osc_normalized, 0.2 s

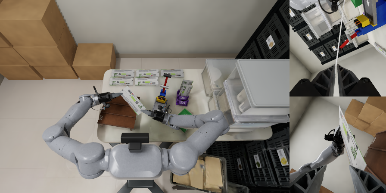R 344 -24 205, 28 95 15, 45 1 -89, 36. L 457 120 258, 21 -97 9, 45 1 -89, 3. Camera -91 -32 1212, 48 -1 -88, -1 -100 1

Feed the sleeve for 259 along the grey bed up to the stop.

[0.000, 0.000, 0.000, 0.000, 0.000, 0.000, 0.13, -0.006, -0.011, 0.005, -0.011, 0.003, -0.009, 1.00]
